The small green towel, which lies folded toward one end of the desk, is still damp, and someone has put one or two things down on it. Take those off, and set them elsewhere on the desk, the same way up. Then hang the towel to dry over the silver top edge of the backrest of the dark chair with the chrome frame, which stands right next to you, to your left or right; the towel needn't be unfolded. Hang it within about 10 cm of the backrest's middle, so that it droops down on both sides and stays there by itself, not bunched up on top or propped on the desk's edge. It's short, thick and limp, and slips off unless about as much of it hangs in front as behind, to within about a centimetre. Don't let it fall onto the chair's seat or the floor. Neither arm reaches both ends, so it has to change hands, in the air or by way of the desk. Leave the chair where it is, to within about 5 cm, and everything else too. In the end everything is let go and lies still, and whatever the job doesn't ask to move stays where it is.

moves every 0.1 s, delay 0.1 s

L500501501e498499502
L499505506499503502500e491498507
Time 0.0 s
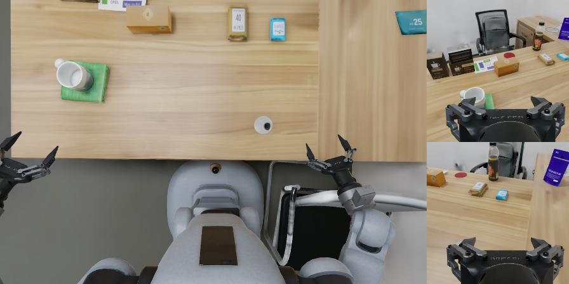C591 R587720250478557579596500527102e582680103 L389680250530556577593500463102e392651109

L499510512498506504500e481495516
L498515518496509505500e473492524
L498522522495511507500e467490533
L498527526494514509500e464487541
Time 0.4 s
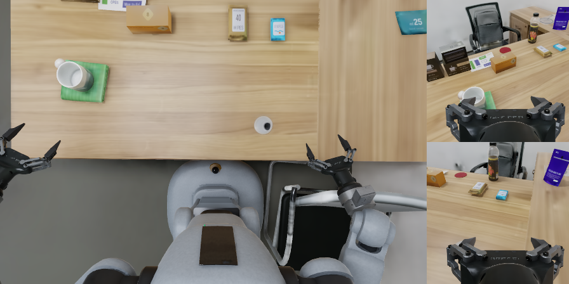C591 R587720250478557579596500527102e582680103 L389685256534561571589505454102e385649116

L499532528492516510500e463485549
L498535531492517512500e463483557
L498538531491519514500e467481564
L499541531489520515500e472480571
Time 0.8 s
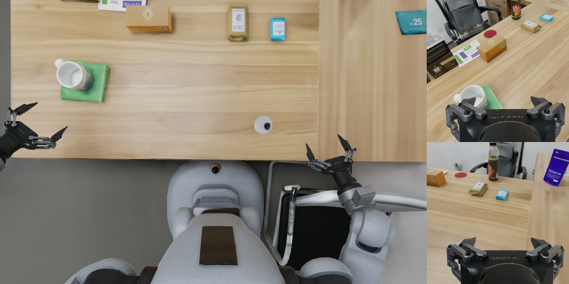C591 R587720250478557579596500527102e582680103 L389698268538574555573513432102e370642138

L497541531489521517500e478479576
L495540530489522519500e486478577
L493537528488522520500e494479579
L491533528488521520500e501480578
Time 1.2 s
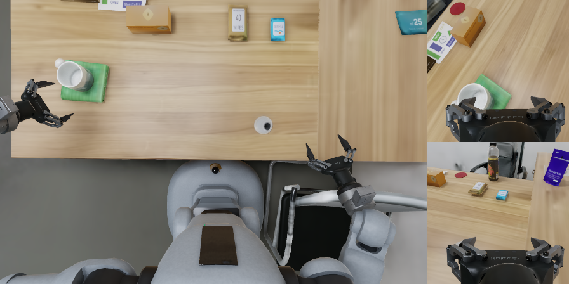C591 R587720250478557579596500527102e582680103 L388715281530591531543516411102e363634168

L490527529489520520500e508482574
L486520527490519521500e514481568
L486512527492518520500e518484561
L487507526493516518500e520487553
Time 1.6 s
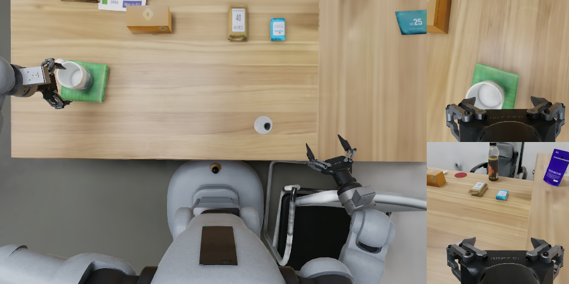C591 R587720250478557579596500527102e582680103 L384726293503600509505509401102e367625201

L489503524494513516500e521489545
L491500520495510513500e519492536
L493499514496507510500e515494526
L495499509498504506500e509497515
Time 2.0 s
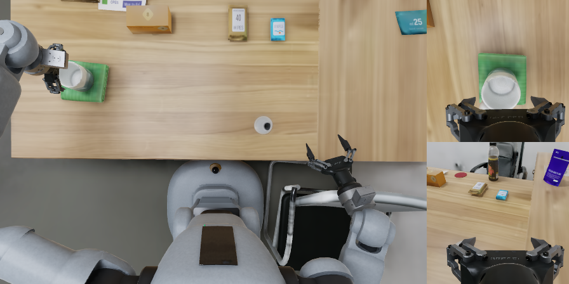C591 R587720250478557579596500527102e582680103 L381726302485599503489501401102e374622216

L498500503499502502500e504499506
hold
hold
hold
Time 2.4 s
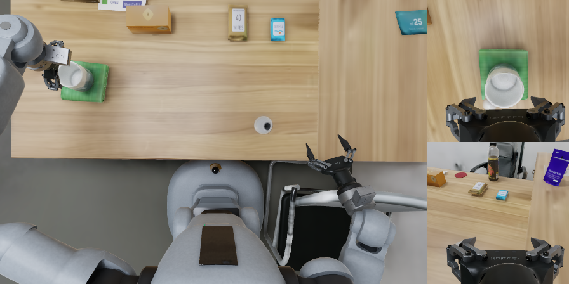C591 R587720250478557579596500527102e582680103 L380726303483599502487500401102e376621218

hold
L502506499
L503512497
L504515496
L504511497
L502511498
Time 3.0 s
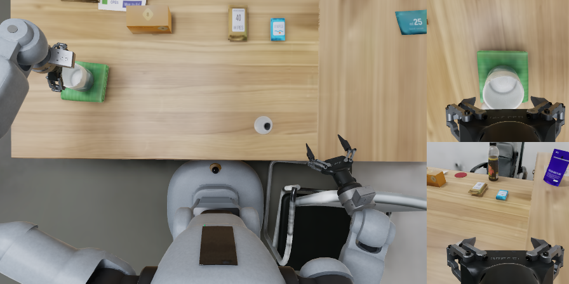C591 R587720250478557579596500527102e582680103 L381730302483598502487500401102e376622219

L500514500e504498506
L499516499e505499507
L497514500
L498510500
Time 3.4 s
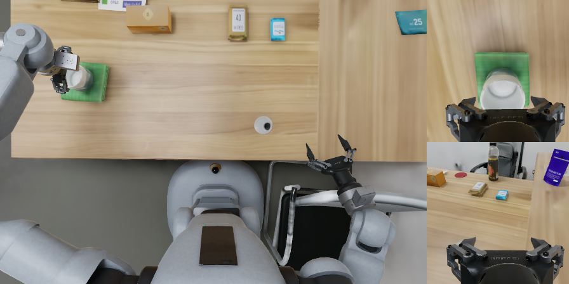C591 R587720250478557579596500527102e582680103 L381735302483599502487500401102e377622220

L498511499
L498512501
L498515500
L497515500
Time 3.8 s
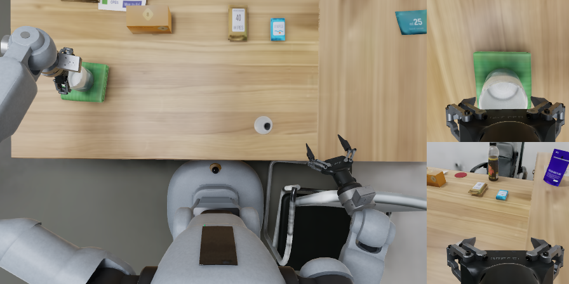C591 R587720250478557579596500527102e582680103 L380740302483599502487500401102e378624222

L498512500
L499506500500500500460
L500501500500500500460
L500500500500500500460
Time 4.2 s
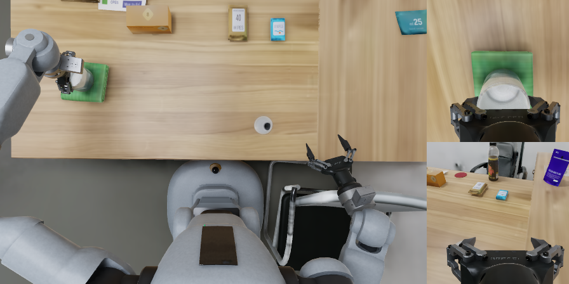C591 R587720250478557579596500527102e582680103 L380743302483598502487500401091e378625223

L500500500500500500460
L500500500500500500460
L500500500500500500460
hold
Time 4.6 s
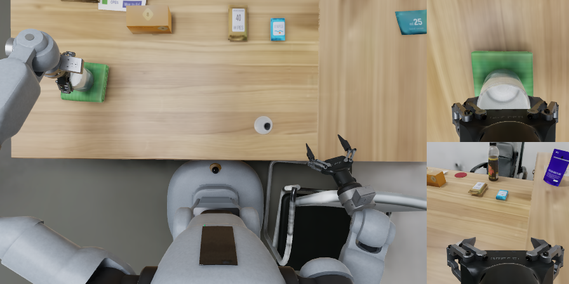C591 R587720250478557579596500527102e582680103 L380743302483598502487500401090e378625222

hold
L500487500
L500473500
L500464503
L500464504
L501478503
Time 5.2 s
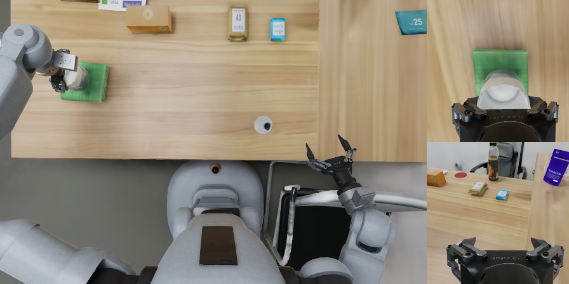C591 R587720250478557579596500527102e582680103 L379734301483598501487499401090e377622220

L501492503
hold
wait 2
L498501495500501500490e497501496
L495506483499506500490e490504485
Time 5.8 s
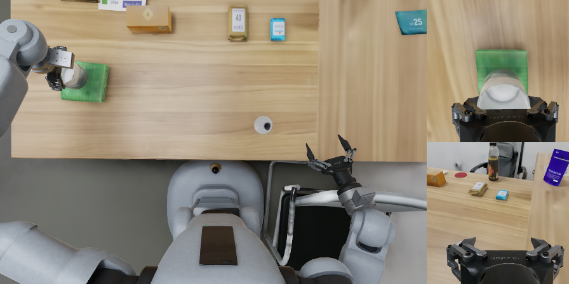C591 R587720250478557579596500527102e582680103 L380730301483599502486499401090e376621218

L494511466498512500490e482508470
L497515452497516499490e477512456
L504516443497520497490e476514446
L511513439498523497490e478516437
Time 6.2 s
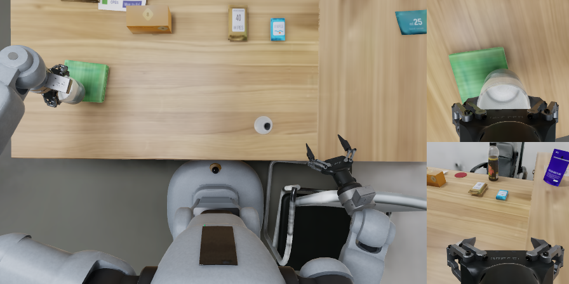C591 R587720250478557579596500527102e582680103 L376735286483599502468496405090e369624204

L518509439500524497490e483517432
L525503444502524497490e489517432
L527498452503522498490e495516437
L526494462503519499490e500512447
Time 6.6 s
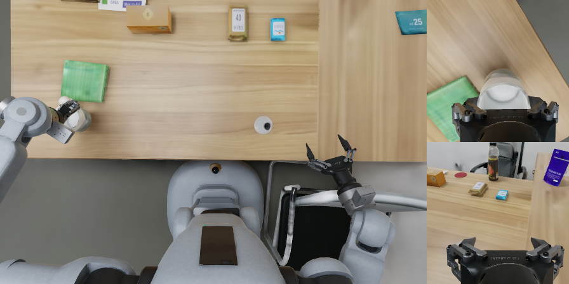C591 R587720250478557579596500527102e582680103 L380739262486599507439497421090e362631178

L524494473503514500490e502511460
L517495485503508500490e502507475
L509497494501504499490e501502490
L503498500
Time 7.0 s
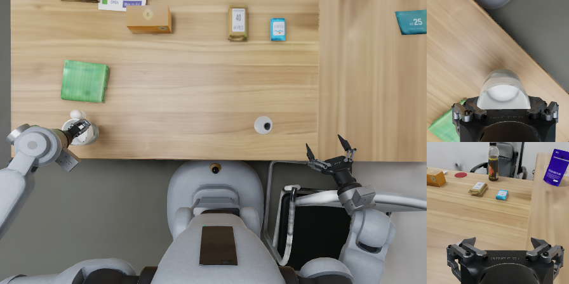C591 R587720250478557579596500527102e582680103 L387737251488599512426499433090e362635163

L500499502
hold
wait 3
L501505500
L501512500
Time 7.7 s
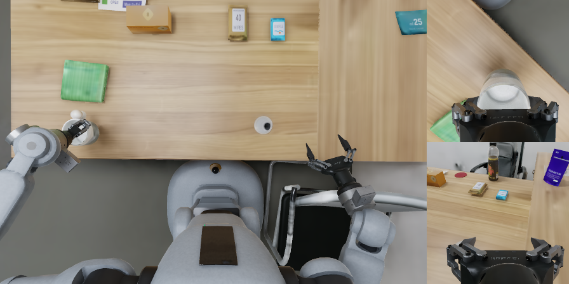C591 R587720250478557579596500527102e582680103 L387737252489599512426500433090e362635163

L500515499
L499515499
L499515500
L499509500
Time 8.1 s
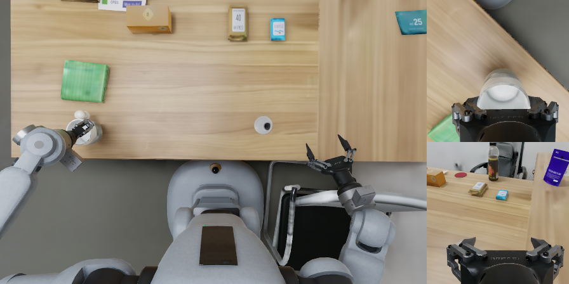C591 R587720250478557579596500527102e582680103 L387743252489599513426500433090e362634166

L499509499
L499512500
L499515499
L498510500
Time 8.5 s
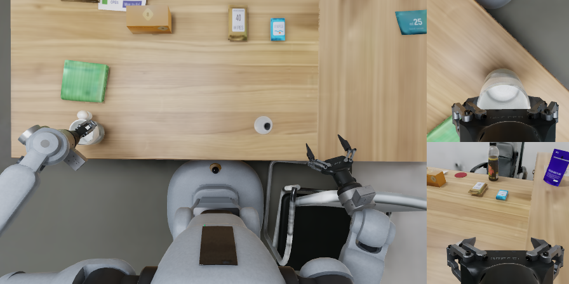C591 R587720250478557579596500527102e582680103 L387747252489599512426500433090e362633168

L499507500
L499506500
L499504499500500501514
L499502500500500501513
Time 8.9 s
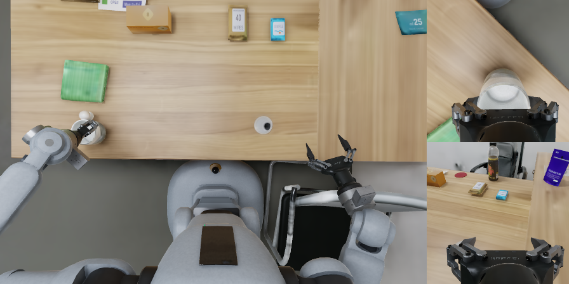C591 R587720250478557579596500527102e582680103 L387750252489599513426500432090e362633170

L500501499500500500511
L500501498500500500505
L499501498
L500501498
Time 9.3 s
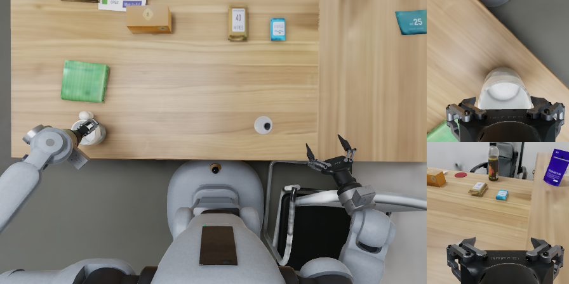C591 R587720250478557579596500527102e582680103 L387750252488598513426500433101e362633170

L500501498
hold
hold
L500479500
L500458500
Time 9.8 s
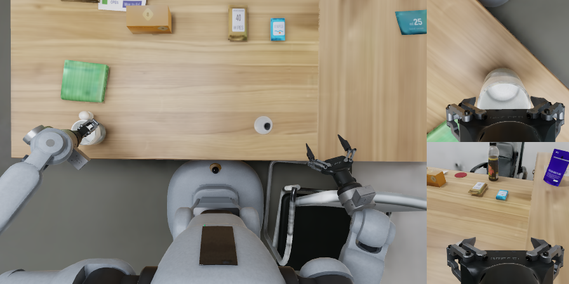C591 R587720250478557579596500527102e582680103 L387748251488599511426499432101e362633168

L502447505
L503447504
L502468503
L501489504
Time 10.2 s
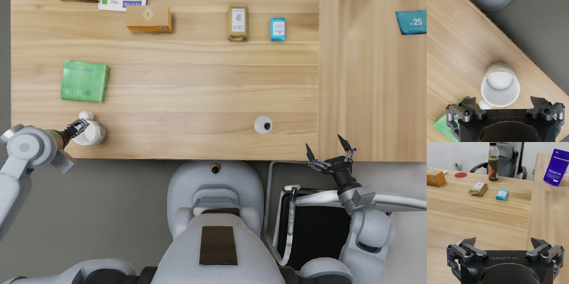C591 R587720250478557579596500527102e582680103 L387730251488599512426499432101e363636161

hold
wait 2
L501501505500502500500e499499505
L501506520503506502500e498496516
L502511540506512504500e497491532
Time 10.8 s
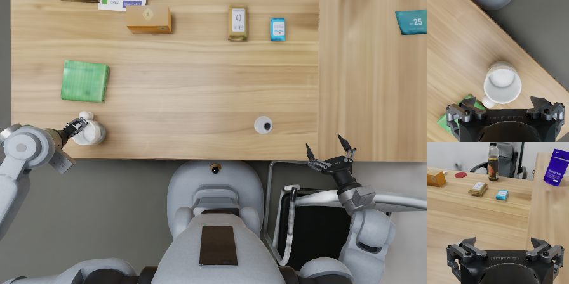C591 R587720250478557579596500527102e582680103 L387729254488598514425500434101e363636163

L506516552506517505500e497487545
L509520559506522507500e500484555
L512521561506526508500e505482560
L514522555504528509500e510478562
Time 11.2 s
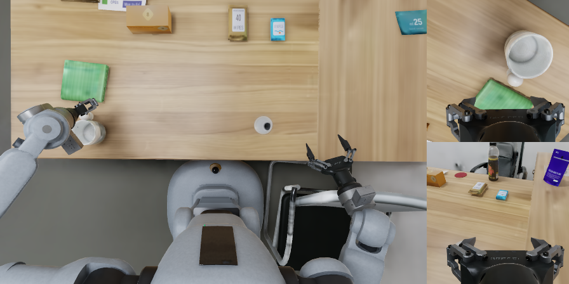C591 R587720250478557579596500527102e582680103 L393737280487595530407499463101e363629184

L512520548502529510500e514476559
L512518539499528509500e517479554
L508515529498524509500e518482545
L504511521498518508500e516486534
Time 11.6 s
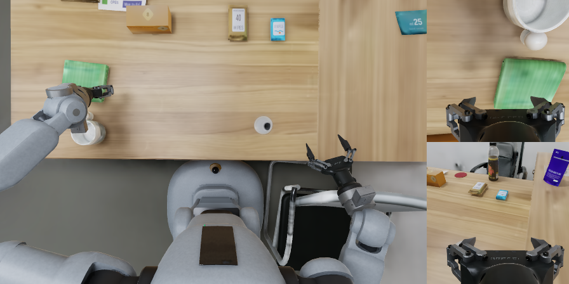C591 R587720250478557579596500527102e582680103 L399744295489593536401488499101e368622203

L501507511498511505500e510491520
L499502505500504502500e504496507
L498500501
hold
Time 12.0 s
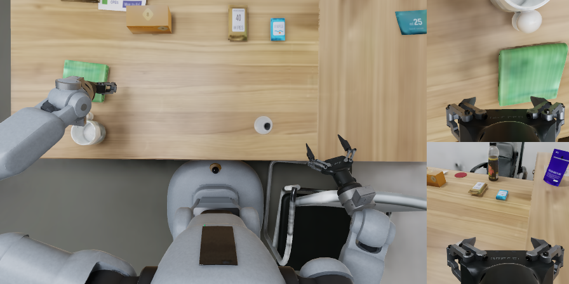C591 R587720250478557579596500527102e582680103 L399746299488593536402482513101e372618211

hold
hold
hold
L501504500500500500484
L500508499500500500484
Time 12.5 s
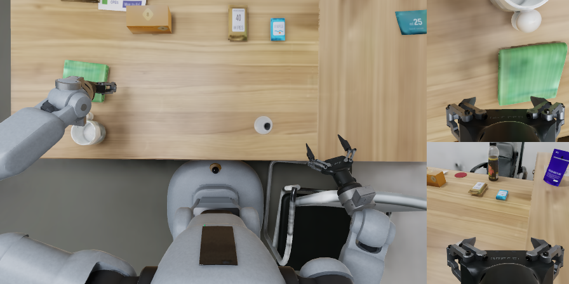C591 R587720250478557579596500527102e582680103 L400746300488592537402482513098e372618211

L499511498499500500471
L498511498499500500480
L499511498500499500472
L499512498500499500481
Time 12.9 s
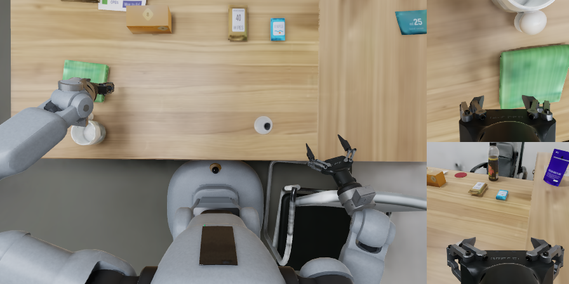C591 R587720250478557579596500527102e582680103 L400750299488593536402483513069e373619213

L499512498499500500481
L499512500500500500490
L499511500500500500494
L500507499
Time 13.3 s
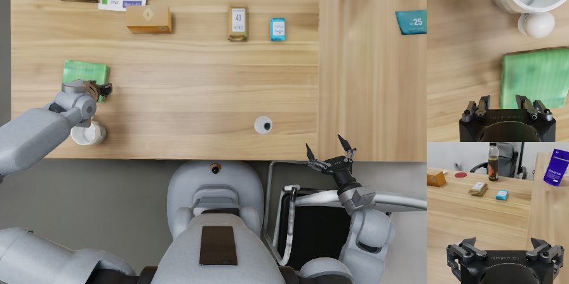C591 R587720250478557579596500527102e582680103 L400755298488593536402483512047e374621215

L499506501
L499508501
L499508500
L500507500
